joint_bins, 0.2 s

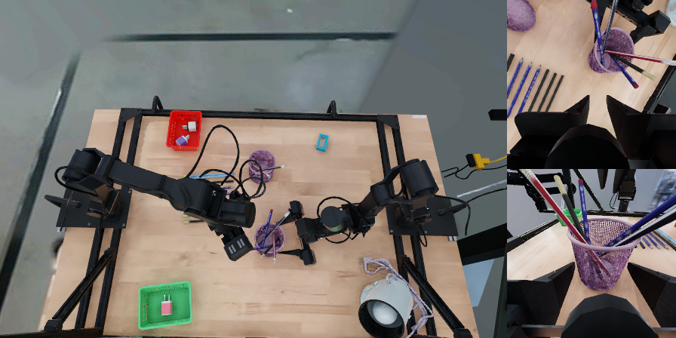R joints 14 113 23 71 1 -1, -83 -63 50, -19 91 -36, 98 20 0, 77. L joints -11 102 85 -54 1 -44, -90 67 140, -9 -30 -95, -84 -49 23, 24. Camera -292 24 1036, 40 -1 -92, 2 -100 2

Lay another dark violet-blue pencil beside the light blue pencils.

128 128 128 128 128 128 119 128 146 163 109 134 111 79
